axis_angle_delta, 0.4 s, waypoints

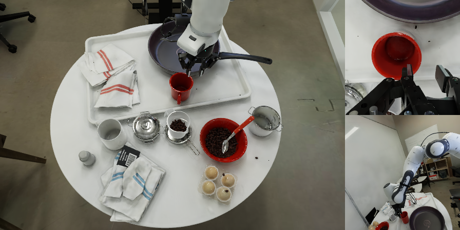R 684 97 140, 0 -6 -100, -8 100 -6, 36. Camera 1179 8 769, -46 1 -89, 1 100 1

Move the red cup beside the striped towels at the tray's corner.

position: -0.1 -0.5 -6.3; rotation: -0.69 -0.64 0.33 0.1; gripper: 3.6
